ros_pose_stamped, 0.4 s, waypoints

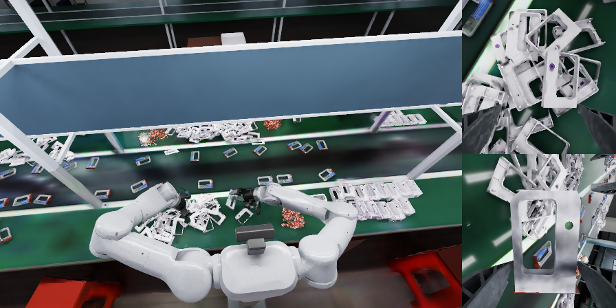R 423 32 150, 32 78 -54, 13 53 84, 64. L 376 301 134, 13 -23 -96, -87 -50 0, 82. Camera -124 74 1224, 62 -4 -78, -9 -100 -2
right_pose: {position: {x: 0.4229, y: 0.0322, z: 0.1496}, orientation: {x: 0.135, y: 0.866, z: 0.468, w: 0.112}}
right_gripper: {position: 0.0636}
left_pose: {position: {x: 0.3761, y: 0.3011, z: 0.1344}, orientation: {x: 0.858, y: -0.496, z: 0.117, w: 0.068}}
left_gripper: {position: 0.0816}

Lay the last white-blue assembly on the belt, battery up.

right_pose: {position: {x: 0.4372, y: 0.0100, z: 0.1858}, orientation: {x: 0.136, y: 0.785, z: 0.591, w: 0.125}}
right_gripper: {position: 0.0499}
left_pose: {position: {x: 0.3761, y: 0.3010, z: 0.1345}, orientation: {x: 0.859, y: -0.494, z: 0.114, w: 0.068}}
left_gripper: {position: 0.0826}
